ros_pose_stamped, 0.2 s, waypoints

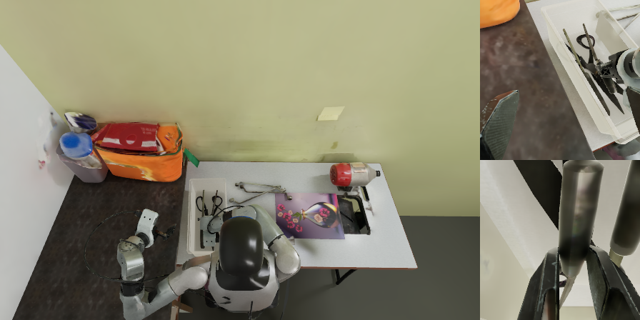R 233 126 50, 35 0 -94, 1 100 0, 18. L 161 280 255, 73 -33 -60, -37 -93 5, 82. Camera -152 21 1124, 56 -1 -83, 0 -100 1
right_pose: {position: {x: 0.2334, y: 0.1262, z: 0.0499}, orientation: {x: 0.007, y: 0.984, z: -0.001, w: 0.178}}
right_gripper: {position: 0.0180}
left_pose: {position: {x: 0.1608, y: 0.2804, z: 0.2550}, orientation: {x: 0.881, y: -0.159, z: 0.433, w: 0.108}}
left_gripper: {position: 0.0822}

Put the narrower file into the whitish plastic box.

right_pose: {position: {x: 0.2334, y: 0.1259, z: 0.0412}, orientation: {x: 0.004, y: 0.984, z: 0.001, w: 0.179}}
right_gripper: {position: 0.0000}
left_pose: {position: {x: 0.1608, y: 0.2803, z: 0.2551}, orientation: {x: 0.880, y: -0.159, z: 0.433, w: 0.108}}
